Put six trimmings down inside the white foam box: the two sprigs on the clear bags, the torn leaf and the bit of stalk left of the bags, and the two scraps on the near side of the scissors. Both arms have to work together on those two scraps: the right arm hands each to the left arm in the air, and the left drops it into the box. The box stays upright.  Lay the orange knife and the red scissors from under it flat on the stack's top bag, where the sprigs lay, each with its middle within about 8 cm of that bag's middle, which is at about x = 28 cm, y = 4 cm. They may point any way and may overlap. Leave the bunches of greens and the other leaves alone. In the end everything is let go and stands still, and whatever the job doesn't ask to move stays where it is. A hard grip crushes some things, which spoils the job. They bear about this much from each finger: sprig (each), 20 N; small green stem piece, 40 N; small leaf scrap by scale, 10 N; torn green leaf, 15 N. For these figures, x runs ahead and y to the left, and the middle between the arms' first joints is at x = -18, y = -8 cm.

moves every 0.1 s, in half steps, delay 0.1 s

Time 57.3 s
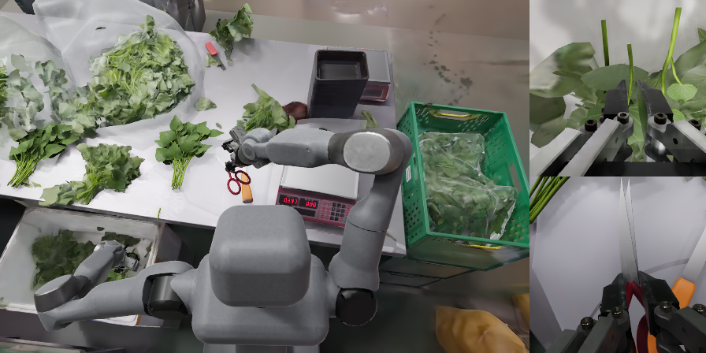C562 R466746386459588524574517565015e563630333 L339864318483598504471499404010e364717264

R471566495498528500500e507588568 Le503506492
R479560492496524500500e532610575 Le503506492
R478544482492516505500
R481532488496514504500
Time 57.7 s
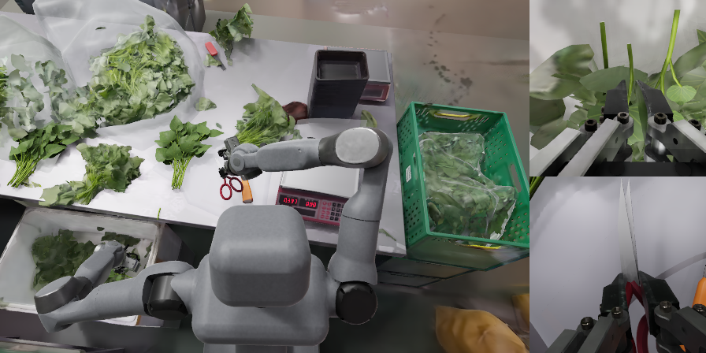C562 R462758387465588531585517549015e562643344 L339865318483598505471499404010e365717263

R487528495498512502500e503554528
R487530489496510500500e507558527
R489520493498508502500
R489514495
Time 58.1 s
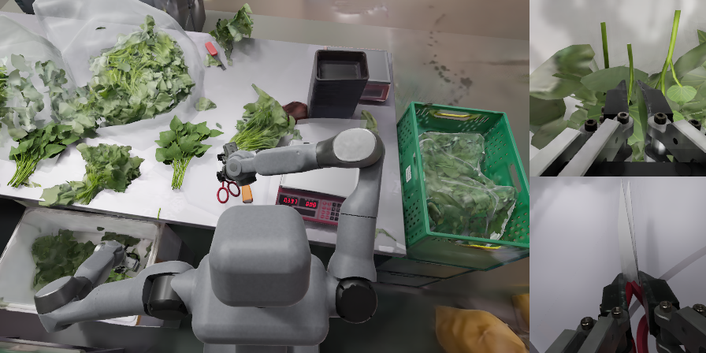C562 R460763386467588533589518542015e563653349 L339864318483598505471499404010e365717263

R496514496e514550517
R496516496498502500500e520562520
R491516491496504502500
R491512495
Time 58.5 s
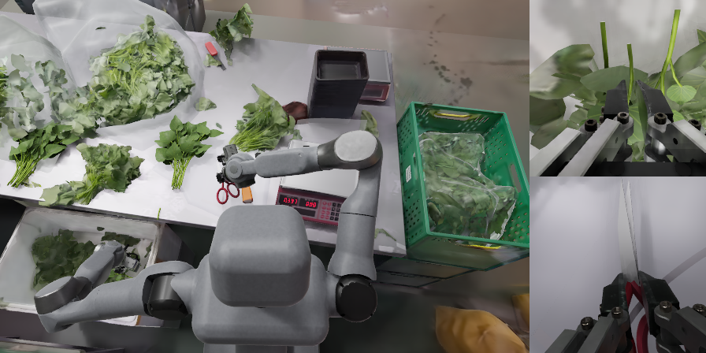C562 R460766386467588534590518540015e565661352 L339864318483598505471499404010e365717263

R496512496e515550513
R496510496e515548511
R493508491
R496500496
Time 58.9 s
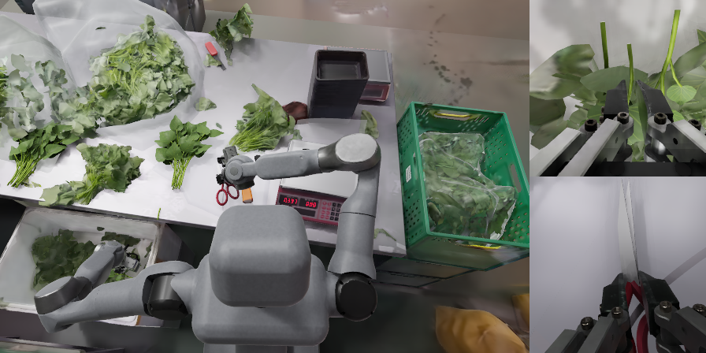C562 R460768386468588534590518540015e567667353 L339864318483598505471499404010e365717263

hold
hold
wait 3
R500500500498500500516 L500500500500500500516
R500500500498500500516 L500500500500500500516
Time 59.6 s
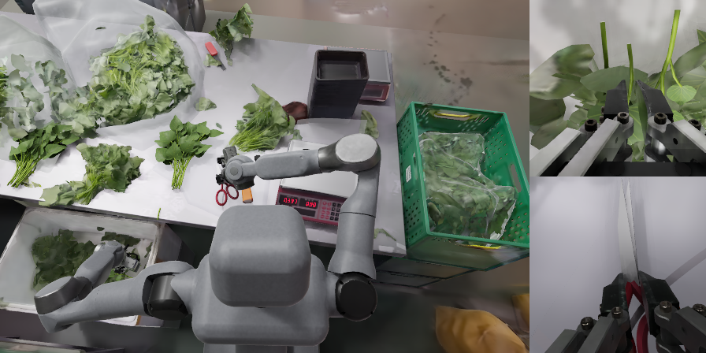C562 R459767386467588534590518540016e567668354 L339864318483598505471499404012e365717263

R500500500500500500512 L500500500500500500512
hold
hold
hold
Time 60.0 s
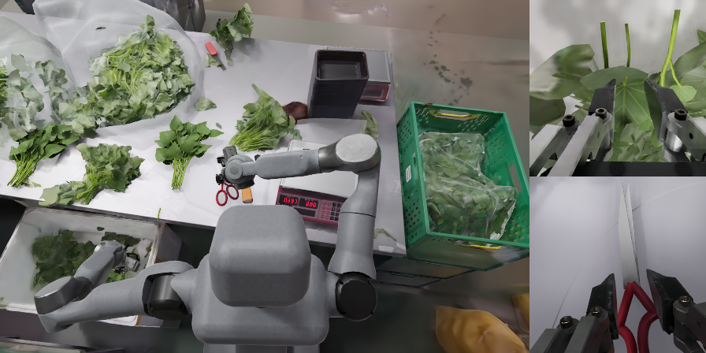C562 R459767386467588534590518540029e567668354 L339864318483598505471499404025e364716263

hold
L500478500
L502458500
R504478498e522528502 L498426504
R506456495e532530501 L504408502
R517428484503492506500 L506394503
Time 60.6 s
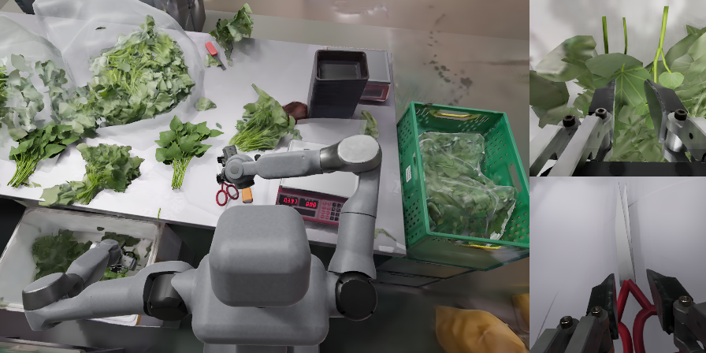C562 R461765386468589534590517540029e570669353 L339854317483598504472499404025e362704266

R534412477509482507500 L510392499
R552416481515476507500 L514392497
R558428478515472507500e602486458 L515392490
R554452479508478503500e585496461 L517410490498506500500e535380565
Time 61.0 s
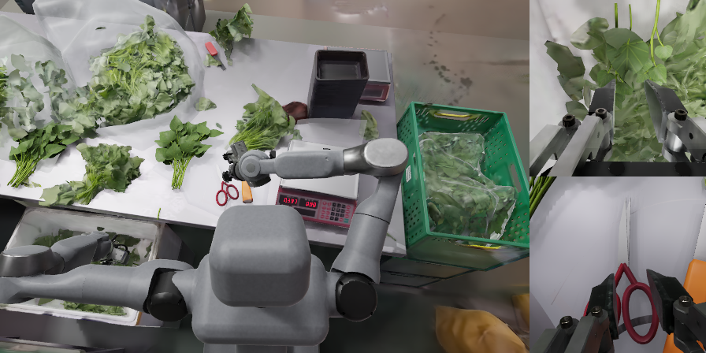C562 R468750381460585534583517554029e584666348 L341831319483598505471500404025e361675278

R543464484506484503500 L516424494498508500500e535406547
R535470488506486501500 L515432490498506498500
R523480494504492502500 L510456495
R523480494504492502500e529472471 L510456501500504500500
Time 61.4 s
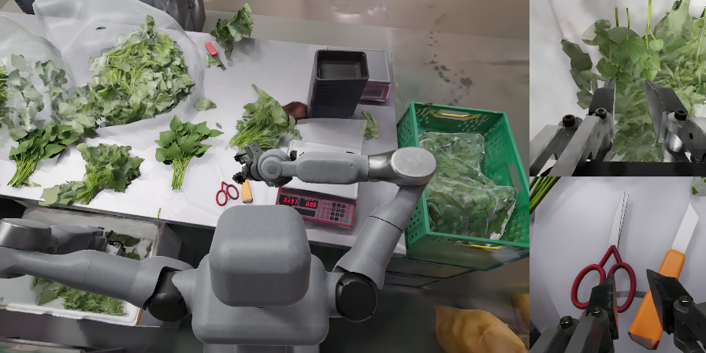C562 R476744378455583532575516564029e598665341 L343815319484599506467500406025e368655287

R533480487504486500500e536464462 L518442500500506500500
R545476491506486499500 L519428508500508502500
R532484497502492500500 L514456501
R529488493502492500500e525470467 L518458502500506500500
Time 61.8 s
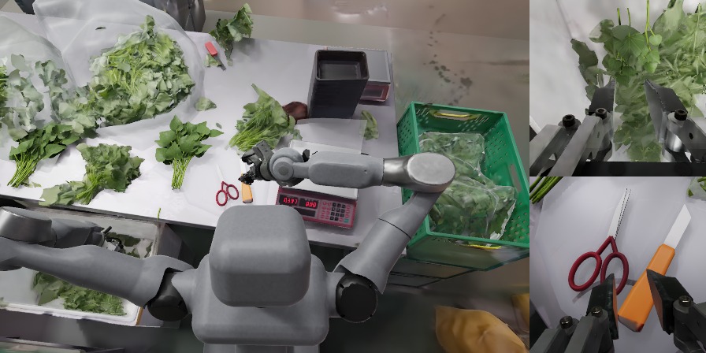C562 R482741376452582530569515571029e605661335 L346804320483598506463499407025e374644289

R535486488504486500500e528462457 L522444504500508500500
R549484491504486498500 L525430510502510500500
R534490497502494498500 L517458504500506500500
R530492495502494500500e517470466 L519460504500508500500
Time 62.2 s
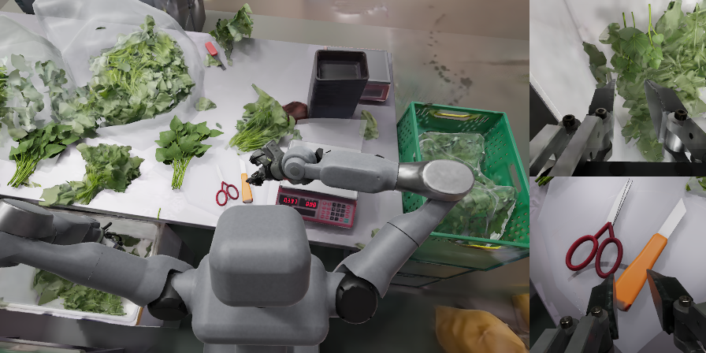C562 R489738373449582527562513577029e611657328 L351793321484598507458500409025e381634289

R537492486502486498500e520464456 L527444507500512500500
R550490493504486496500 L527432511502512500500
R532492497502494498500 L519460506500508500500
R529494493500494500500e509468465 L521460508500510500500
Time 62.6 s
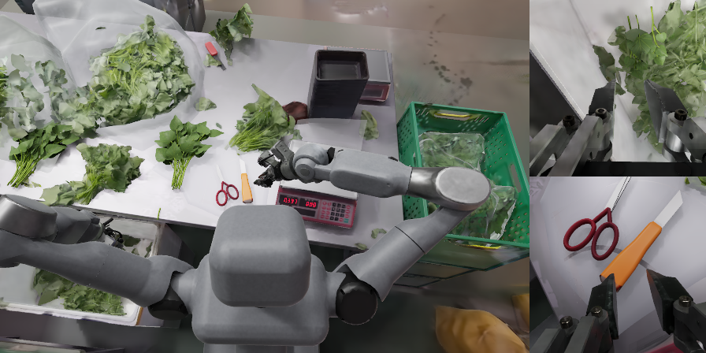C562 R496737371448583523555511582029e615653320 L355783322485599508451500413025e389626287

R539494486500488498500e508454455 L533448513500516500500
R552494493502488496500 L534436521502518502500
R534496499502494496500 L525460512502510500500
R534496495500492498500e503472468 L528464515502514500491
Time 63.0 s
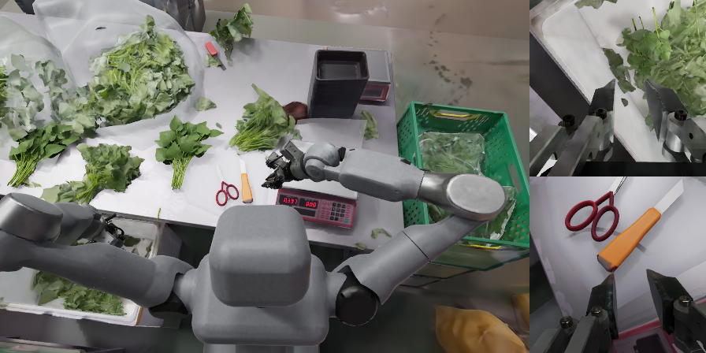C562 R503737369448583519549511587029e618648313 L361774324485599509442499418025e397619284

R543496488500486496500e508472459 L538454520502522500491
R550496495502490496500 L539450526502522500493
R555496488502488496500 L541458528502524500500
R564496482500486496500e519488446 L546462534502530500500
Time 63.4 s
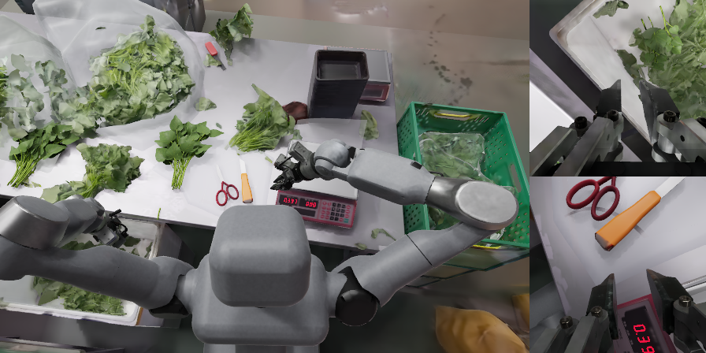C562 R511737366449585513540510591029e620646306 L368765328487599511431499428017e404614280

R568496479500488496500e518484440 L552468537502536500500
R570496481502488496500 L552476539502538500500
R568496477502490498500 L552486539502536500500
R564496476502492500500e520498434 L548492541502536500500
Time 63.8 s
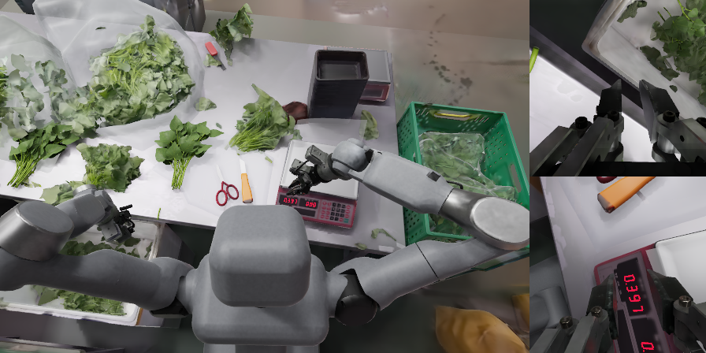C562 R525737361451587508530509595029e625645295 L378760335490599514414499448017e407612277

R563496472502492500500e511488431 L548496539500538500500
R570496473502494496500 L548498539500538498500
R563494472502496498500 L548500537502536498500
R562494472504496500500 L544498538502532500500e504500524
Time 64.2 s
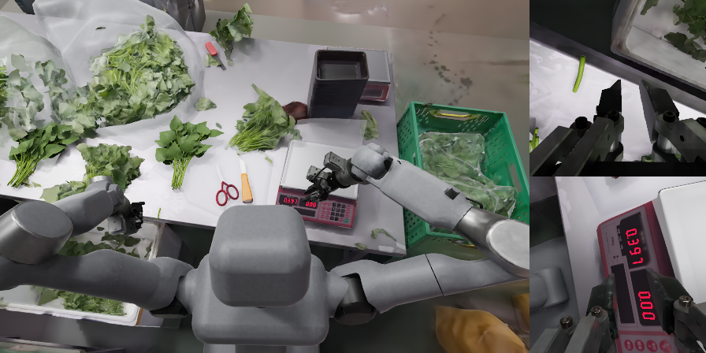C562 R538737354452588505524508597029e629646282 L387759343495599516403499474017e406613277

R559496470e508502421 L539498532500528500500e513496529
R559494470e492480418 L531500529500526500500
R569496467502502500500 L524498524502520500500
R565496467504502500500 L520498520502516500500e512496519
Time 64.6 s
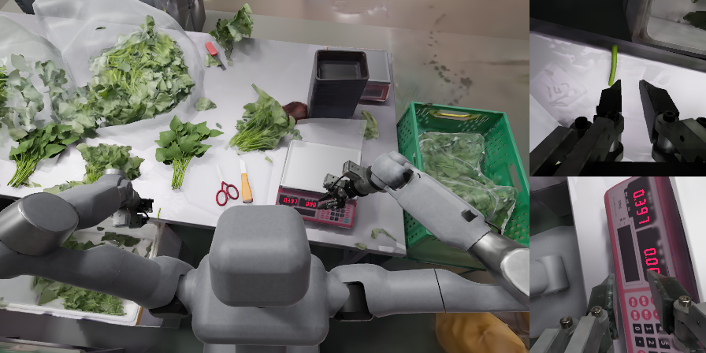C562 R551737347452588505521506597029e631648268 L395759349498599517400499494017e406613281

R559496468e476474418 L515500513500510500500e518494522
R561496466504504502500e466462421 L507500509500506500500
R567502465504506500500 L505498508
R567504463504506500500 L501498506e515494511
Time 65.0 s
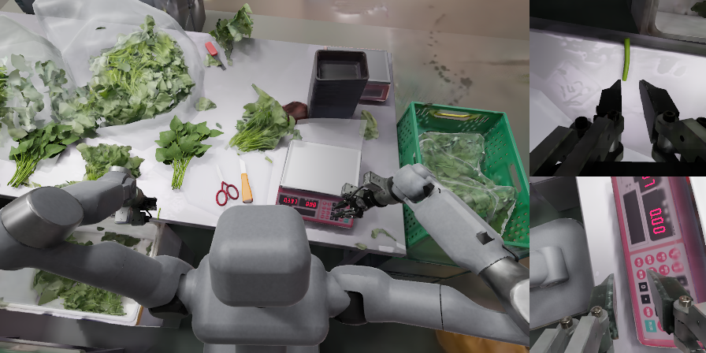C562 R563737340451587507522504597029e627644252 L398759351500599517400500501017e407612284

R565508465502506500500 Le519492514
R565510465502506500500 L496498500
R563514468502506500500 L496498500
R563518470502506500500
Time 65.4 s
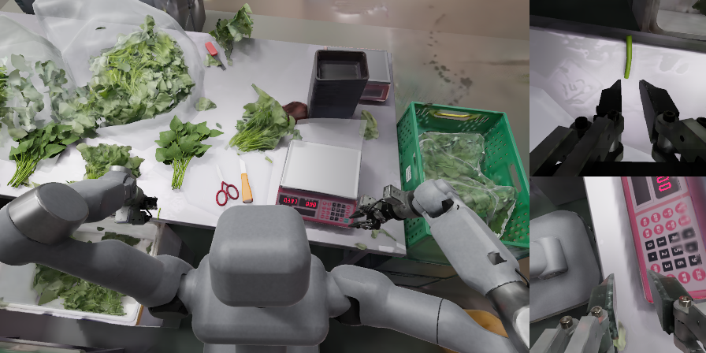C562 R576739333451587510524502597029e621641241 L398759351500598517400500502017e410612286

R563524470502506502500
R563528470502506502500 Le515494511
R560532472502506500500 Le517494512
R558534474502506500500 L498502498
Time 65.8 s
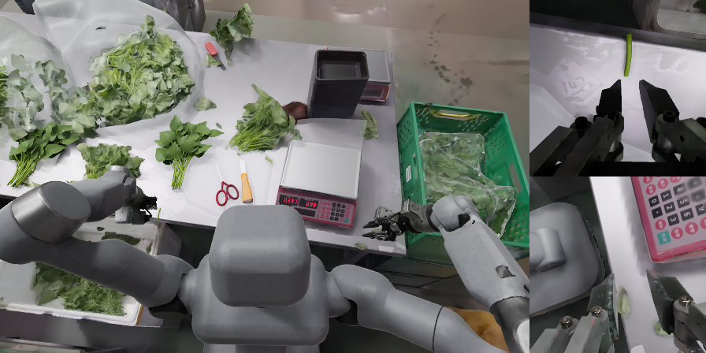C562 R588744326451586512526501596029e617640235 L398759352500598518400500501017e411611286

R554534477
R546532479502506500500
R531522489
R525520489
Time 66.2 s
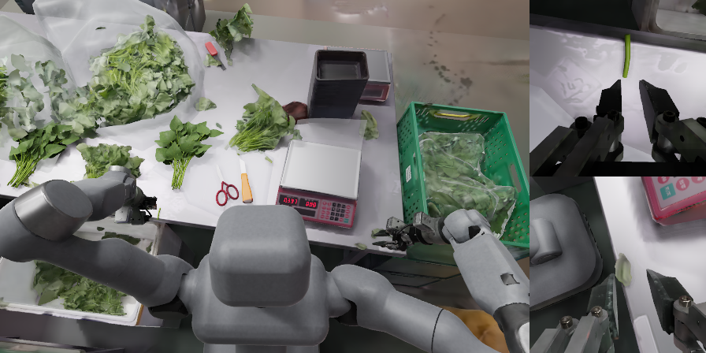C562 R597751321452586514529500596029e616640233 L398759351500598518400500501017e411611287

R523520494 Le513496509
R520518494 Le513496511
R514510497
R512508499
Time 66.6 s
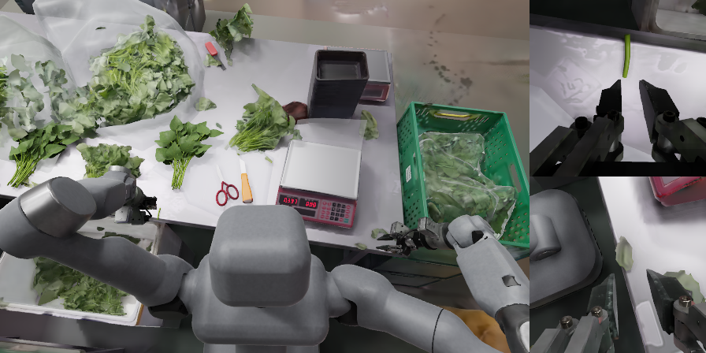C562 R601755319452586515529500596029e617641233 L398759351500598518400500501017e413611288

R512510499502502500500
R510510499
R510508499
R508504501
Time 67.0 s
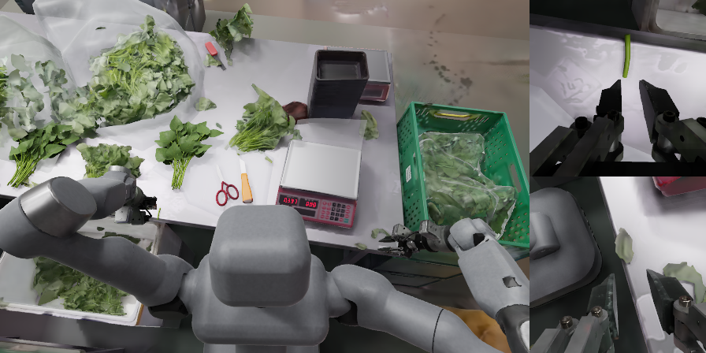C562 R603757318452586515530500595029e617641234 L398759351500598518400500501017e413611288

R508506501
R508506499
R506504501
R504500504
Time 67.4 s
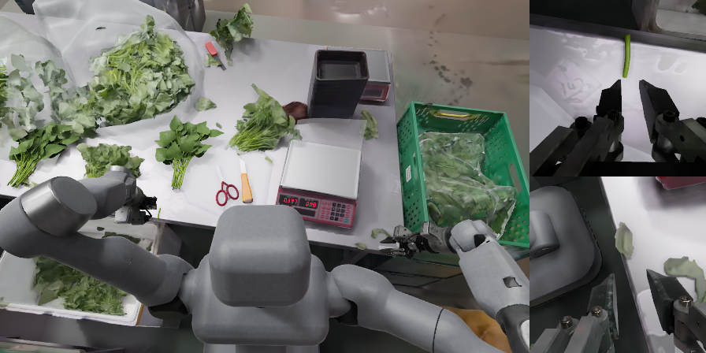C562 R604758318452586515530500595029e618641234 L398759351500598518400500501017e413611288

R502500504
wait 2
R491514507500502502500 L500516498500502500500
R479530508 L500534498500504500500
R468538505 L502540496
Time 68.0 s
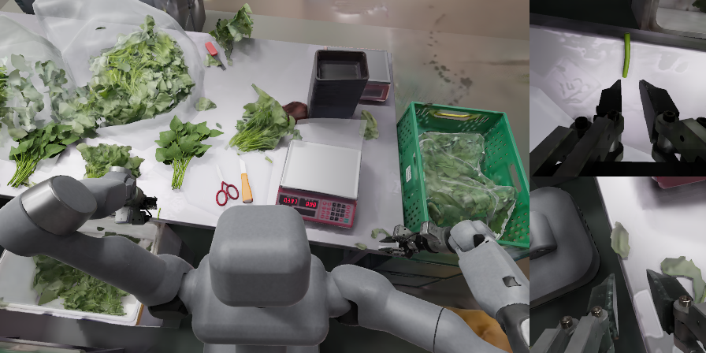C562 R604760319452586517531499595029e619642235 L398761352500598518400500502017e412611289

R468536503 L502534496
R476526500 L502522500498502500500
R482522500 L502520500
R484522502 L500518504
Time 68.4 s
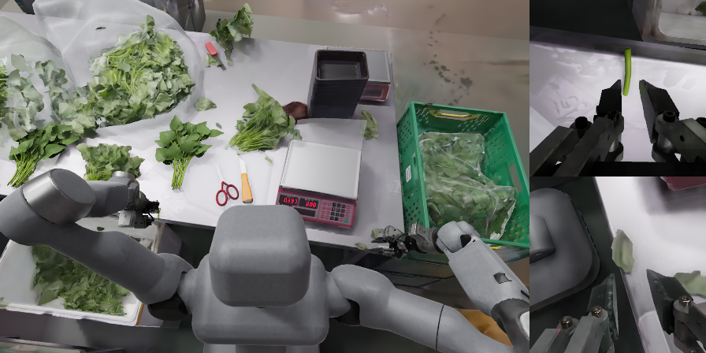C562 R599766320452586516531499595029e622644237 L398767351500599517400500503017e409614294

R486516499 L502514504
R490514499 L502510504
R492514499 L501510506502502500500
R492512499 L500510504
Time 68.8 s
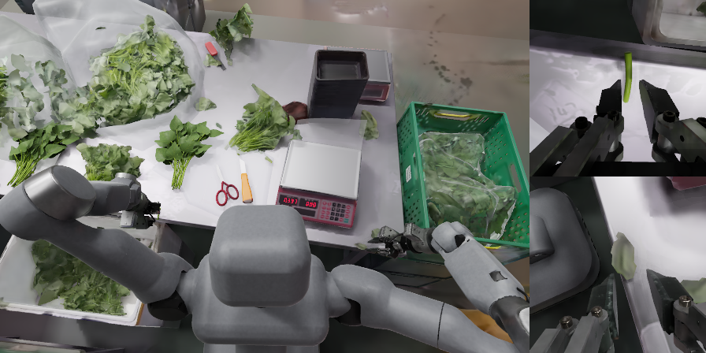C562 R597769321452586516531499595029e623646239 L398770351500599517400500503017e407616297

R494508499 L500506502
R494510499 L500508504
R492512499 L500510504
R494508499 L502506504
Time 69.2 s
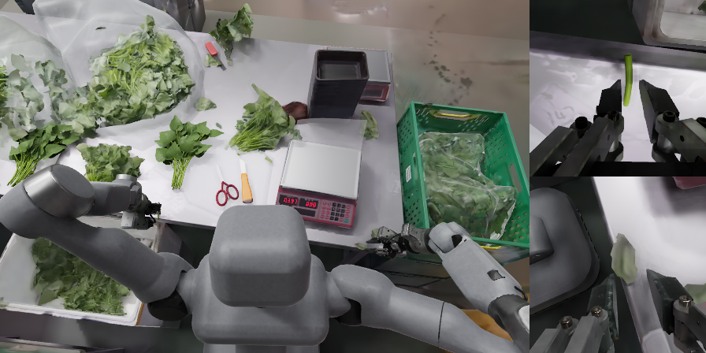C562 R596771321452586516531499595029e624647240 L398772351500598517400500504017e406617298

R496506498 L500504504
R498506498 L500504504
R498504498500502500485 L502504502500502500484
R498502498500502500485 L502502502498502500484
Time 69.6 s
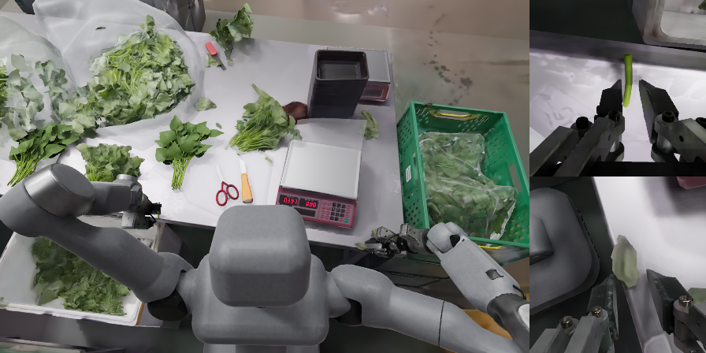C562 R595772321451586517531499595027e625647240 L398772352500598517400500504013e406617298

R498502496500500500489 L502500502500500500491
hold
hold
hold
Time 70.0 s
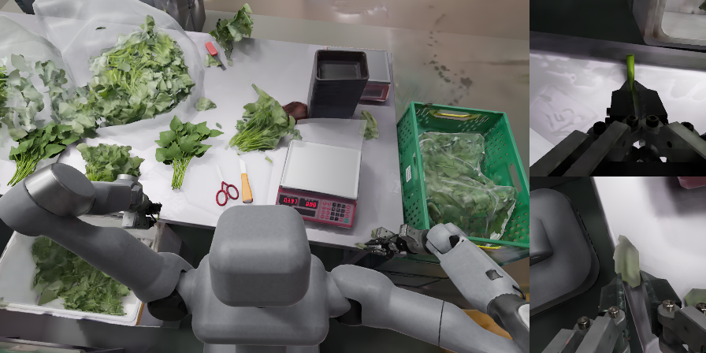C562 R595772321451586517531499595017e624647240 L398773352500598517400500504004e406617298

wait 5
R502482500 L500480498
R504464500 L498460498
R493442513499498506500 L485436493500496502498
R478430524499496512500 L476422484500490502498
R477430532501496512500 L472444483500482500498
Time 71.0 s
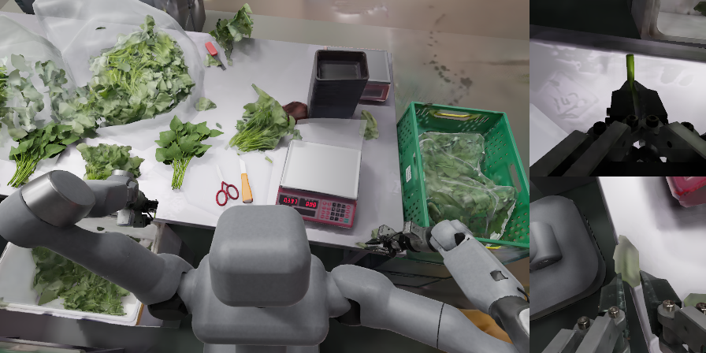C562 R593764321448584514530503595017e623645238 L397763350500599517400500502004e410613292

R479432530501496512500 L472474483500476500498
R477432530499494514500 L474488478500476500498
R486458523501496508500 L482492486500486502498
R482462526501498506500 L482498486500484502498
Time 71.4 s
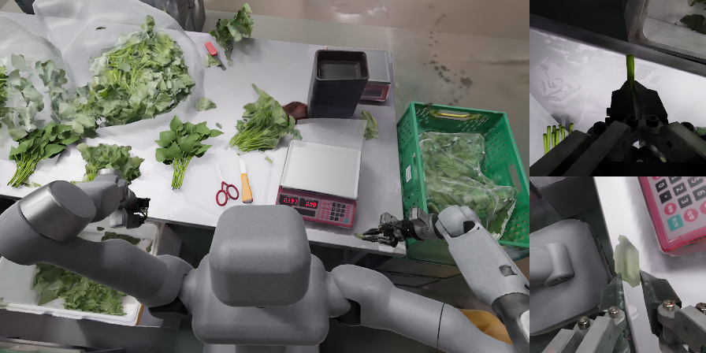C562 R588751325440579511527507596017e623646238 L392757347498598517401500487004e415609285

R469450527499496510500 L478500482500478500498
R465440534499494512500 L476500478500476500498
R480464522501496506500e504494518 L485500487498484502498
R477470526501498506500e504492524 L480500484498480502498
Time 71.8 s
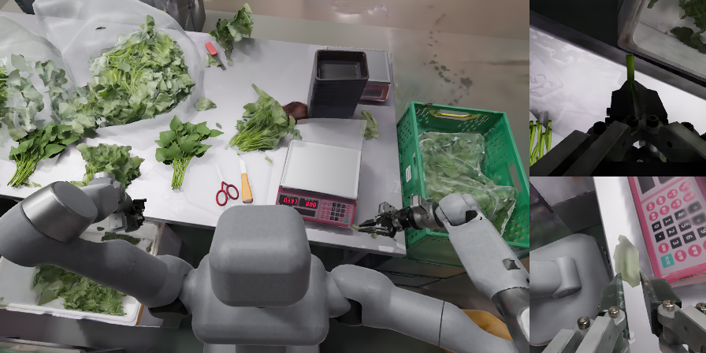C562 R582742330434575509524510597017e625648241 L388757344495598517404500473004e416609285

R463460530497498508500 L472500477500470500498
R472470525498496504500 L478500480500478500498
R471472527498496504500 L476500480498476500498
R459468532497496506500 L470500477500466500498
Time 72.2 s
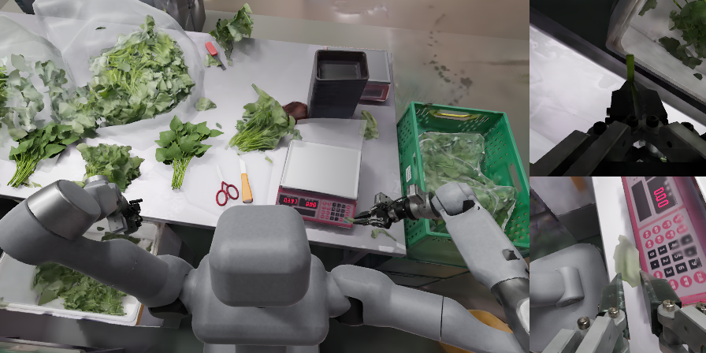C562 R577736334431572506522513597017e627648245 L385757341493598516410500457004e418608285

R448466541499494506500e518512544 L463500472498462502498
R446470542498496504500e519512550 L463500470498462502498e500500498
R446480542496496502500 L463502470498464502498e491502493
R442482544498496502500 L465500473500462500498
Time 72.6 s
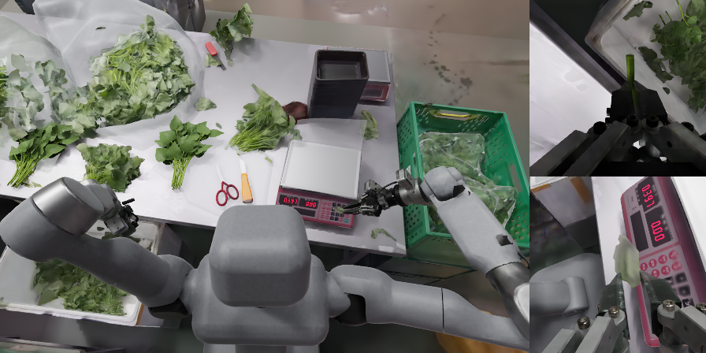C562 R567731342429570502519516597017e631652253 L378757335488599512425499434004e419608286

R440484544498496502500 L459508474500462500498
R440486544498494502500 L453516471500462502498
R440490544498494504500e515532571 L451532471498466502498
R438490540499496506500e499494570 L451544471498470500498e452524523
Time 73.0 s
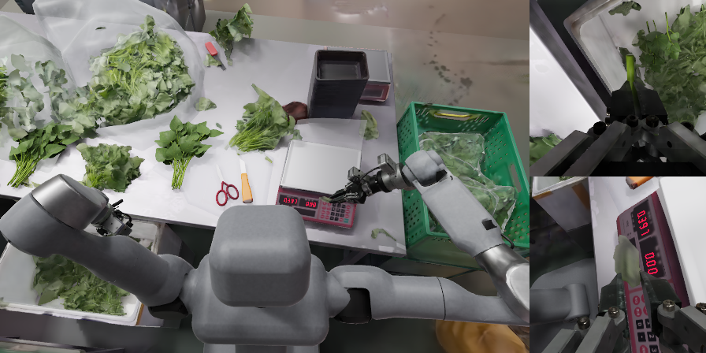C562 R555729350429570499517518597017e636661265 L371760330485598510446500416004e416609289

R439496536498496504500 L453552475498476500498e442532520
R439498534497496506500 L456554480500480500498
R439500534497494506500 L458558484500484500498
R441504534499494506500 L460560486498488502498
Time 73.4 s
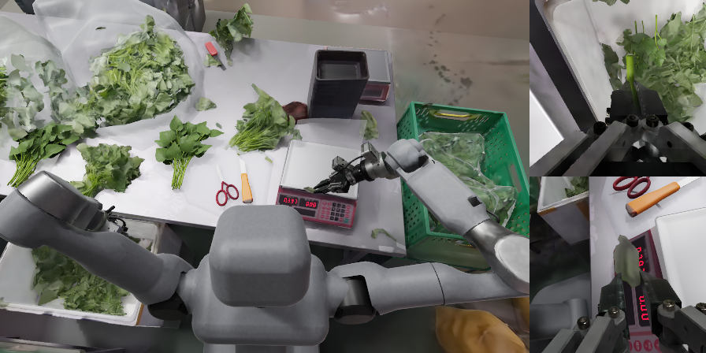C562 R542727358425566496513520597017e634657279 L362770326484599507461500408004e406616293

R439504532499494510500 L463560490498492502498
R439504530499496512500 L467562493500494500498
R439504530499496512500 L467562493
R437502528501494512500 L467562493500496500498
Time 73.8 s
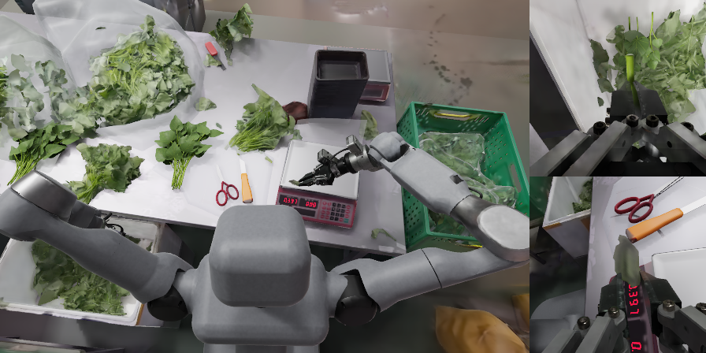C562 R530727364421560493508521597017e629651293 L356783323484599505467500406004e395625298

R437504528501494514500 L468564497
R434506527502494516500 L468564497
R434508525502494518500 L470564497500498502498
R434506525502494520500 L472566497e451560497
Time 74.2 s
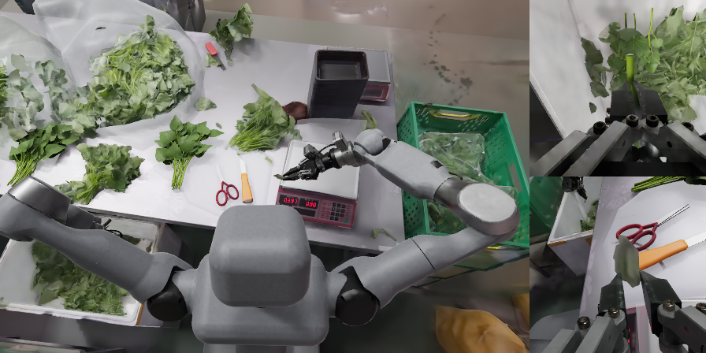C562 R516728370415551491501520598017e623651306 L350797322484599505469500405004e384636301

R434508525502494520500 L476566498500498500498e451564493
R434508525502494520500 L476566500
R436508522502494520500 L474566501
R440508522502496518500 L478568498
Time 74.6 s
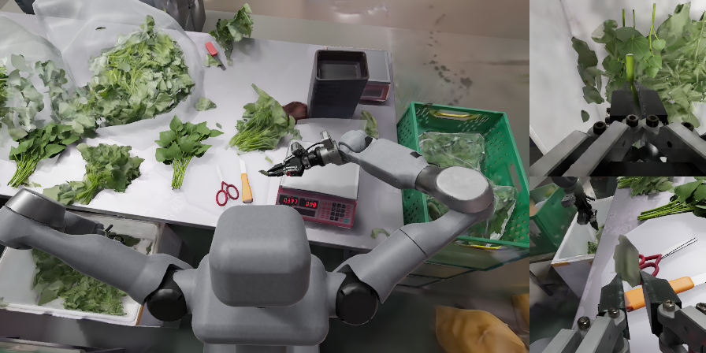C562 R503729374409538488494517598017e618655318 L346810321484599505470500405004e375649300

R448506519502496516500 L480568498498498502498
R453504517501496514500 L482568500
R461502516501496512500 L486568503
R469502511501498510500 L488570501
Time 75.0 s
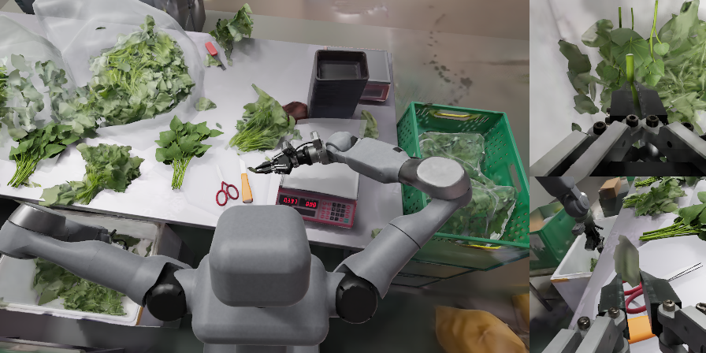C562 R493730378405529485489515598017e612660328 L343825321483599504471499404004e368663297

R479500510501498506500 L490570501
R485498508 L490570501
R493496507 L490570503e480580464
R496496504 L490568501e494568503
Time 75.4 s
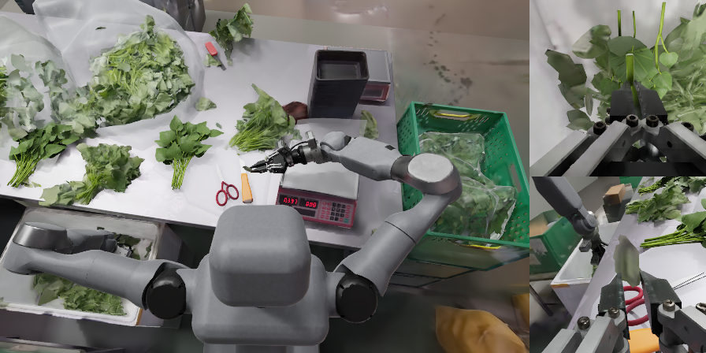C562 R489731379405526484487515598017e609662332 L342839321483599504470499404004e363679293

R498496504 L490568499
R498496504 L492572499
R498496504 L491570495
R498496504 L491560493
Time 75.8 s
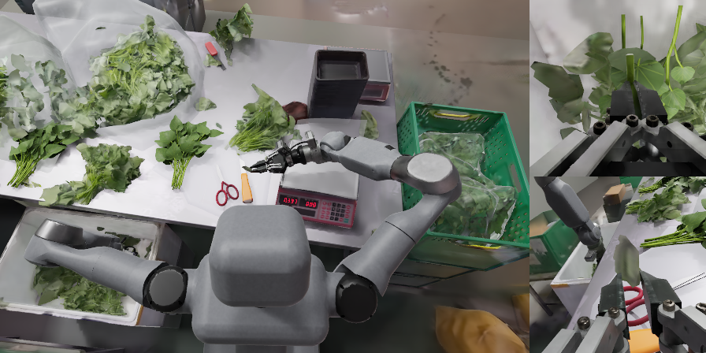C562 R489731379405526484487514598017e609662332 L341853322484599505471500404004e364691300

R498496502 L493540493
L496532496
L498530498e522530540
L498528500e522528542
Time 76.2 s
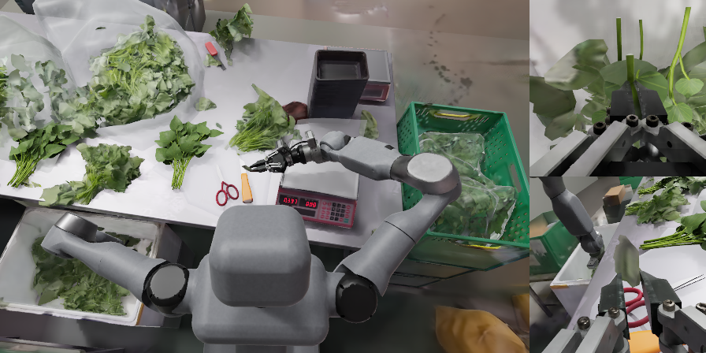C562 R488731379405525484487514598017e609662332 L340862322483598505472500404004e368699307

L493518495
L493514491
L497514494
L500516500e517518526
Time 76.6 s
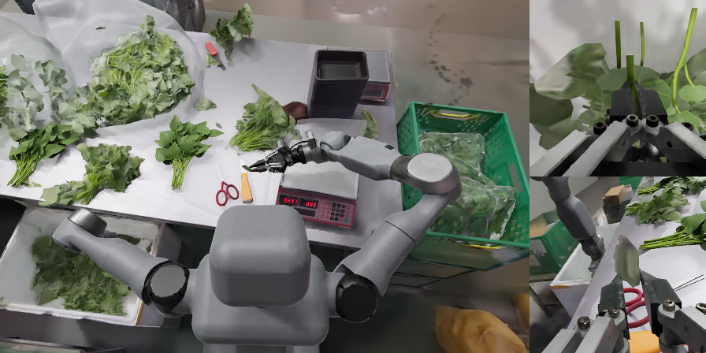C562 R488731379405525484487514598017e609662332 L340865321483598504471499404004e371702312

L500514502e519518530
L496510496
L495510492
L498512496
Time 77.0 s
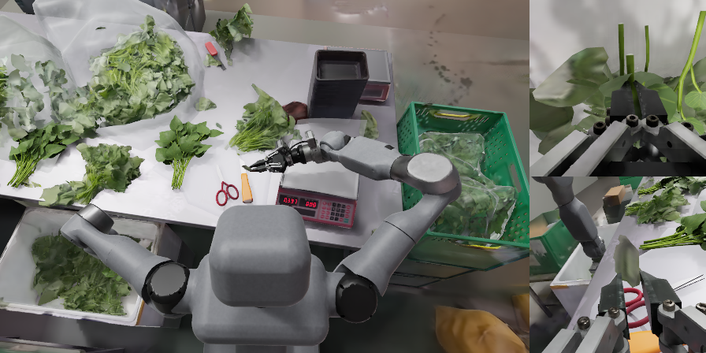C562 R488731379405525484487514598017e609662332 L340868321483598504471499404004e373705316

L502508500
Le509504513
Le507504511
hold
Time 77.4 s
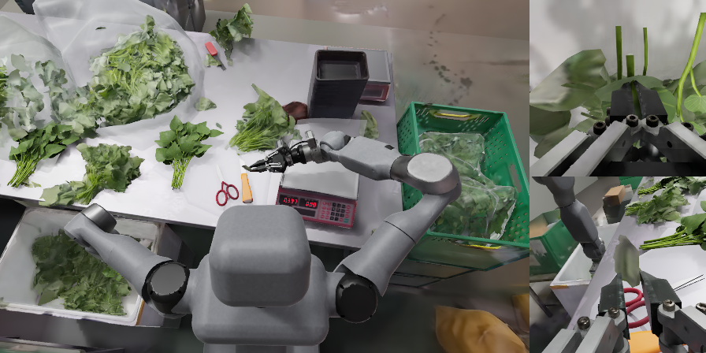C562 R488731379405525484487514598017e609662332 L340869321483598504471499404004e374707317

hold
hold
L498500498500500500516
L498500498500500500516
L498500500500500500513
